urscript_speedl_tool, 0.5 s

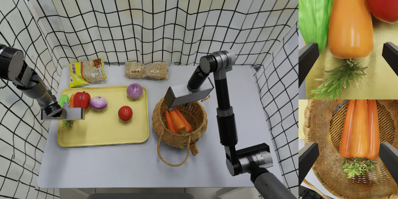R 118 790 411, -15 99 5, 93 13 35, 56. L -362 929 435, -16 92 36, 99 14 9, 58. Camera 981, 0 87 49, 100 0 0

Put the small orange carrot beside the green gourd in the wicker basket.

speedl(in_tool([0.000, 0.000, 0.000, 0.00, 0.00, 0.00]), a=5) # right
rq_move(79) # right
speedl(in_tool([-0.001, -0.002, 0.009, 0.00, 0.00, 0.00]), a=5) # left
rq_move(77) # left
